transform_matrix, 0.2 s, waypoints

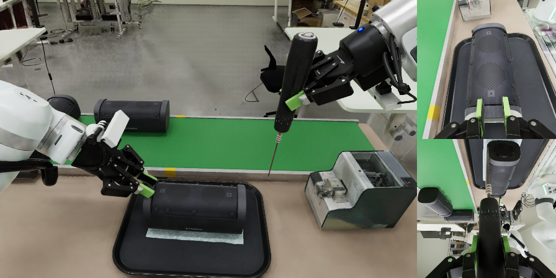R 398 -158 325, 1 77 -64, -100 1 0, 37. L 368 125 115, -6 -78 -63, -100 7 0, 30. Camera -51 -4 576, 79 -1 -62, 0 -100 1
right matrix: -0.002 -1.000 0.006 0.398 -0.641 0.006 0.767 -0.158 -0.767 -0.002 -0.641 0.325; gripper: 0.037
left matrix: -0.044 -0.997 -0.056 0.368 -0.627 0.071 -0.776 0.125 0.778 0.001 -0.629 0.115; gripper: 0.030

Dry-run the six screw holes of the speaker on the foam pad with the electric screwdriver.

right matrix: -0.002 -1.000 0.004 0.395 -0.638 0.005 0.770 -0.194 -0.770 -0.001 -0.638 0.330; gripper: 0.000
left matrix: -0.047 -0.997 -0.059 0.368 -0.636 0.076 -0.768 0.126 0.770 0.001 -0.638 0.108
